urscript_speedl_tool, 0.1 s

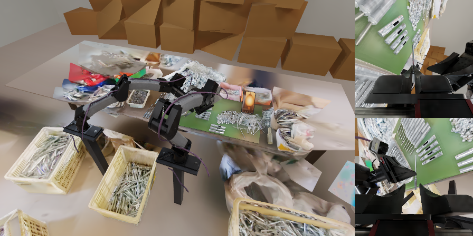R 101 702 786, 3 73 69, 51 58 -64, 42. L 90 759 830, 79 45 -42, 33 -89 -32, 3. Camera 839, 0 71 71, 100 0 0

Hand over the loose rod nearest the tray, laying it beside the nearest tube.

speedl(in_tool([0.000, 0.000, 0.000, 0.00, 0.00, 0.00]), a=5) # right
rq_move(130) # right
speedl(in_tool([0.000, -0.004, -0.001, 0.00, 0.00, 0.00]), a=5) # left
rq_move(255) # left
